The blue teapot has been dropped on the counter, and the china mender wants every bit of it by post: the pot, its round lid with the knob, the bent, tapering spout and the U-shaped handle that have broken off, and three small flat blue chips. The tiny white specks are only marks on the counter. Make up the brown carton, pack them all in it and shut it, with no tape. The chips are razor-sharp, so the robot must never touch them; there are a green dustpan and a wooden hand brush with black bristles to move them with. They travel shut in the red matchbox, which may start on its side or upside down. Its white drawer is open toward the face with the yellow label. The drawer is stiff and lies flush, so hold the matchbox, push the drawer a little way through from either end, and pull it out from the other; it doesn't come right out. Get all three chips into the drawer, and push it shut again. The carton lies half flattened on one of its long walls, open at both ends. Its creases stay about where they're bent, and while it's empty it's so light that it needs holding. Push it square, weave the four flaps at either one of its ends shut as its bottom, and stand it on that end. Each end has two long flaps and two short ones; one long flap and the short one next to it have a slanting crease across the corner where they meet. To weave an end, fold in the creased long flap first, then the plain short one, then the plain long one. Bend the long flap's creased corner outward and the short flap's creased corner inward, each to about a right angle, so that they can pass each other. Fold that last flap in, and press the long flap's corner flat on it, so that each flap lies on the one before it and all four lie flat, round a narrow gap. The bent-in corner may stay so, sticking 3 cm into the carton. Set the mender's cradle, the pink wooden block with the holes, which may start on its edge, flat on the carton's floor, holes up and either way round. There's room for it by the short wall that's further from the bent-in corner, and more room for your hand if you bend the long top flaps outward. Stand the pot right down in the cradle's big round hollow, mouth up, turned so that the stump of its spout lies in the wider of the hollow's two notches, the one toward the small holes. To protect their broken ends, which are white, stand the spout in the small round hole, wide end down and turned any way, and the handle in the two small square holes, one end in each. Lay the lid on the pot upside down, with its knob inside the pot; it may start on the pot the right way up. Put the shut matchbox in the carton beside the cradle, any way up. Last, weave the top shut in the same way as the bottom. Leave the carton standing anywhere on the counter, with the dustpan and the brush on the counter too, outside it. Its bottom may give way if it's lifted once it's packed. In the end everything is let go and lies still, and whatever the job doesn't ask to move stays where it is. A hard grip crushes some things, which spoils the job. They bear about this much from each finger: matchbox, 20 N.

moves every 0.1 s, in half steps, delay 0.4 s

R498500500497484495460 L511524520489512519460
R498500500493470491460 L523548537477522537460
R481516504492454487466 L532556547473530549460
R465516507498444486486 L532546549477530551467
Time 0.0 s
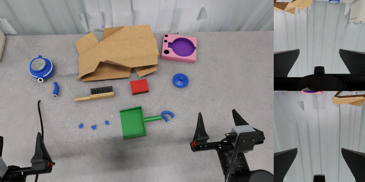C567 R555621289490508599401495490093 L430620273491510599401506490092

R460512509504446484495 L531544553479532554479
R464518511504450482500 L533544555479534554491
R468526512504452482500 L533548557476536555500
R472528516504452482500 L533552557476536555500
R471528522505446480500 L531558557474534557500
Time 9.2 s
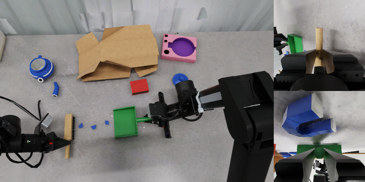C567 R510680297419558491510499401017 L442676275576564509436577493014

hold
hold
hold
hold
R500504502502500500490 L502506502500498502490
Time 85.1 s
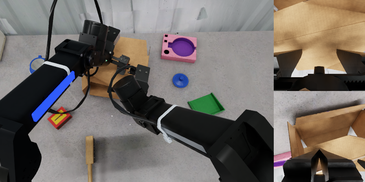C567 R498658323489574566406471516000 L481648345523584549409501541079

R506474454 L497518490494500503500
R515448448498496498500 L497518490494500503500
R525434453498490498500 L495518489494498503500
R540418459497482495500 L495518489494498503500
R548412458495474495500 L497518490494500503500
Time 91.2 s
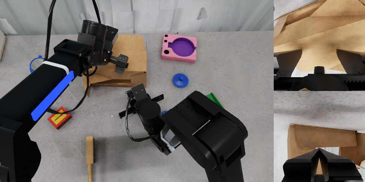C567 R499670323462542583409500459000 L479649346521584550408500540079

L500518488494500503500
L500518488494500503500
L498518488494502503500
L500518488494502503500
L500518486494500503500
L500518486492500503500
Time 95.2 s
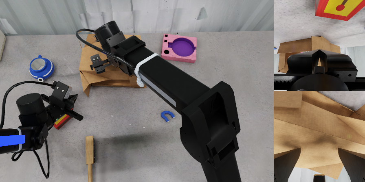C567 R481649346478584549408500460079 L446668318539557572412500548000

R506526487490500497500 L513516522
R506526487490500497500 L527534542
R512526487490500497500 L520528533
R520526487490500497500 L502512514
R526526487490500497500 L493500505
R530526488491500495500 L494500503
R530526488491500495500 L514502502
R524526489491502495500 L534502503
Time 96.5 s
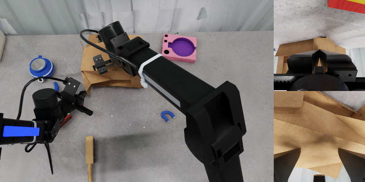C567 R483649346477584549409499459079 L455672324540557572413500549000

R516526488489502492500 L530488532541500477500
R514526488491500495500 L528482544530502484500
R510526487490500497500 L523482550520502489500
R510524485490500497500 L514484534511502493500
R508524483490500497500 L507492511
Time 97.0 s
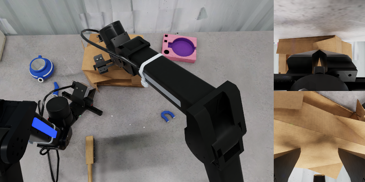C567 R484649346478584549409500459079 L463675329544533583412500547000

R508524483490500497500 L494484473
R508526483490500497500 L485474446
R508524483490500497500 L488444426500500502500
R508524483488500496500 L497418421495500503500
R508526483489500494500 L505396418493500505500
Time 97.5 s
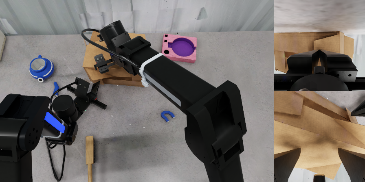C567 R484649347478584550408500460079 L465673333546525585412501548000

R508526483489500494500 L508398414489498507500
R508526483488500496500 L503424476483498510500
R508526483490500497500 L497452538474498515500
R508524483490500497500 L502502571474496513500
R508524483490500497500 L516536575483496508500
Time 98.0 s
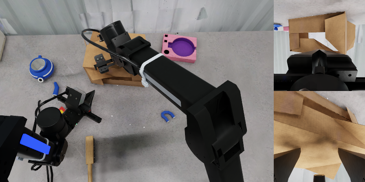C567 R484649347478584550408500460079 L465655316547527584413501549000

R508526483488500496500 L506558541489498505500
R508526483488500496500 L486548510
R508526483489500494500 L473540502
R508526483488500496500 L475540503
R508524483488500496500 L480538513
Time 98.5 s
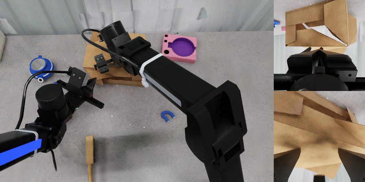C567 R484649347478584550408500460079 L468649326545540580413501549000

R508524483490500497500 L483532524
R508526483488500496500 L487520539
R508526483488500496500 L492512545
R508524483488500496500 L498506528
R508524483488500496500 L499506508
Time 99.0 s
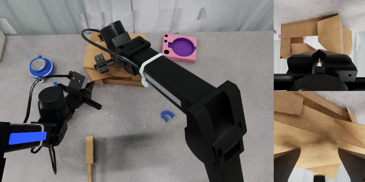C567 R484649347478584550408500460079 L462661329544542580412501548000

R508524483490500497500 L486496470
R508526483490500497500 L474486440
R508524483490500497500 L480484455
R508524483488500496500 L492488487
R508526483489500494500 L500496498
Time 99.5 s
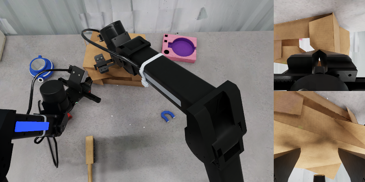C567 R484649347478584550408500460079 L461662333544541580412501548000

R508526483489500494500
R508524483488500496500
R508524483490500497500
R508526483490500497500
R508524483490500497500
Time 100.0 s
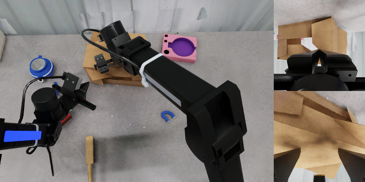C567 R484649347478584550408500460079 L458660327544541580412501548000

R508524483488500496500
R508524483488500496500
R508524483489500494500
R508526483488500496500
R508526483488500496500
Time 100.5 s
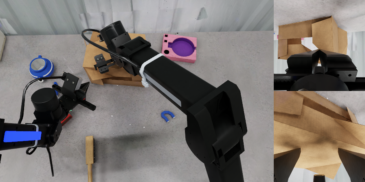C567 R484649347478584550408500460079 L458660327544541580412500548000

R508524483490500497500
R508524483490500497500 L500462500
R508524483490500497500 L502422500
R508524483488500496500 L525426493
R508524483488500496500 L551460483
R508526483488500496500 L554506505494498499500
R508524483488500496500 L538524535
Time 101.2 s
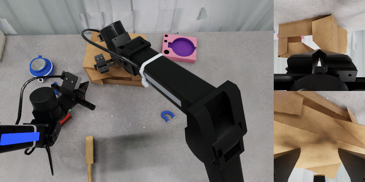C567 R484649347478584550408500460079 L458652327544540581412500548000

R508524483488500496500 L503538535498494500500
R508524483488500496500 L484540514
R508526483488500496500 L475542507
R508524483490500497500 L477542507
R508524483490500497500 L483538518
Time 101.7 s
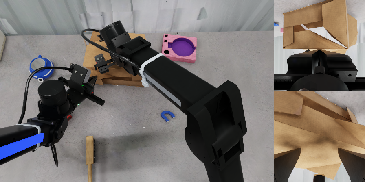C567 R484649347478584550408500460079 L468651330545541580413500549000

R508524483488500496500 L486534528
R508526483488500496500 L490522541
R508526483488500496500 L494514546
R508524483488500496500 L498508530
R506524483488498496500 L498506514
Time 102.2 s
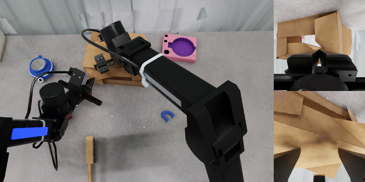C567 R484649347478584550408500460079 L463660333544540580412501548000

R505526480488498496500 L485496476
R505526480490498497500 L471488446
R505524480490498497500 L478488457
R505524480488498496500 L492492487
R505526480488498496500
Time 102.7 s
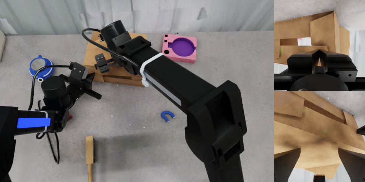C567 R484649347478584550408500460079 L462662336544540580412501548000

R505526480488498496500
R505524480488498496500
R505524480488498496500
R505526480488498496500
R505526480488498496500
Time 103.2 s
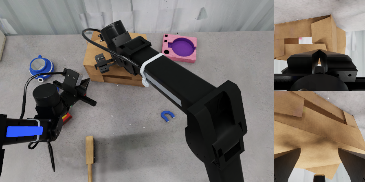C567 R484649347478584550408500460079 L459660331544540581412500547000

R505524480488498496500
R505524480488498496500
R505524480488498496500
R505526480488498496500
R505526480488498496500
R508496483488498496500 L473480460488518513500
R514466486488498496500 L445460418477534523500
R531464498486496514500 L426450393472544530500
R539460522491494535500 L432462380465548532500
R551460541494494558460 L439466373461550531500
R556464550497492568460 L437460372463550531500
R553466552498488574460 L437458370463552531500
R557466552498488576473 L437454368464552529500
R557464552498486576485 L464474408475534519500
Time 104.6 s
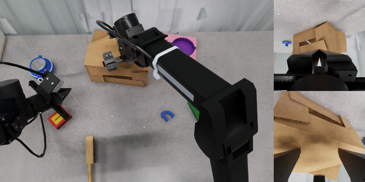C567 R493647347464586537411479460066 L443647311552564557430494571000

R556464550498486576495 L491492450487518506500
R552460547500486577500 L502500484494506499500
R550460545500486575500 L501498492
R551474543500488571500 L501498494
R549484539501488567500 L501498494
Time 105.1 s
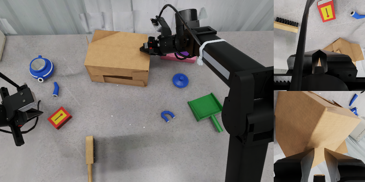C567 R509647356423558527436433463020 L431639291551581528454498589000

R506488529503488549500 L501498496
R463490517508490531500
R456478508510494515500
R471468502511496508500
R497462508512500502500
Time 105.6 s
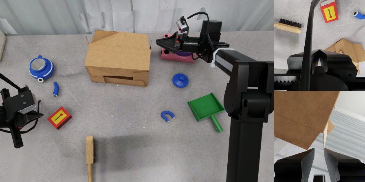C567 R523650366402507519488406470020 L431639290552582526455500589000

R503468510514502500500
R499474508512502500500
R497472508512500500500
R497476506512500500500
R497482504508500499500
